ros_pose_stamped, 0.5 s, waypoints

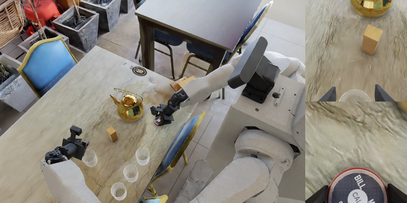R 464 -93 27, 38 36 -85, 71 -71 1, 59. L 645 283 223, 12 -73 -67, -99 -16 0, 39. Camera 131 499 1236, 30 -47 -83, -85 -53 -1
right_pose: {position: {x: 0.4636, y: -0.0928, z: 0.0266}, orientation: {x: -0.889, y: -0.369, z: -0.254, w: 0.099}}
right_gripper: {position: 0.0593}
left_pose: {position: {x: 0.6445, y: 0.2827, z: 0.2233}, orientation: {x: 0.698, y: -0.591, z: 0.308, w: 0.262}}
left_gripper: {position: 0.0393}

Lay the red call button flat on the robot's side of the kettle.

right_pose: {position: {x: 0.4632, y: -0.0905, z: 0.0154}, orientation: {x: -0.890, y: -0.364, z: -0.257, w: 0.096}}
right_gripper: {position: 0.0329}
left_pose: {position: {x: 0.6450, y: 0.2836, z: 0.2225}, orientation: {x: 0.699, y: -0.589, z: 0.304, w: 0.266}}
left_gripper: {position: 0.0399}
